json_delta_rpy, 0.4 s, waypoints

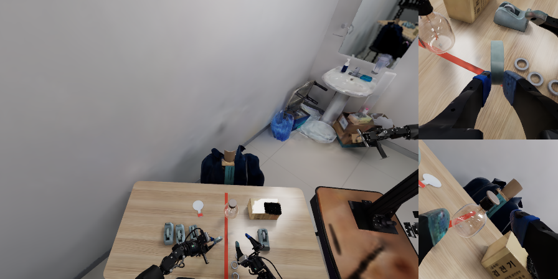R 272 -70 194, 86 50 5, 35 -66 67, 61. L 256 65 176, 41 -79 -46, -89 -46 0, 12. Camera -69 66 1278, 68 4 -73, 6 -100 -1

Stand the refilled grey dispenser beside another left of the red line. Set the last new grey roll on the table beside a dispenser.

{"right": {"position": {"x": 14.2, "y": -57.1, "z": -5.6}, "rotation": {"roll": 8.3, "pitch": 20.6, "yaw": -13.1}, "grip": 0.67}, "left": {"position": {"x": -27.1, "y": 48.2, "z": -51.4}, "rotation": {"roll": 6.3, "pitch": 4.1, "yaw": 5.4}, "grip": 0.00}}
